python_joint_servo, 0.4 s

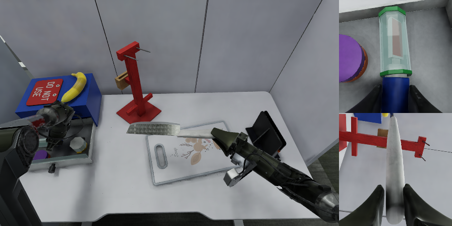R joints 5 72 -18 -52 -59 -68, 279 -132 246, 68 74 -3, -9 13 99, 19. L joints 9 118 -74 38 51 -104, 377 467 44, 1 51 -86, 100 -4 -1, 27. Camera -11 -10 699, 63 2 -78, 1 -100 -2
right.servo_j([0.093, 1.262, -0.320, -0.915, -1.032, -1.194])
right.gripper.move(0.019)
left.servo_j([0.158, 2.054, -1.298, 0.672, 0.892, -1.819])
left.gripper.move(0.027)

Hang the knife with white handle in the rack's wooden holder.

right.gripper.move(0.000)
left.servo_j([0.157, 2.062, -1.290, 0.686, 0.874, -1.839])
left.gripper.move(0.017)
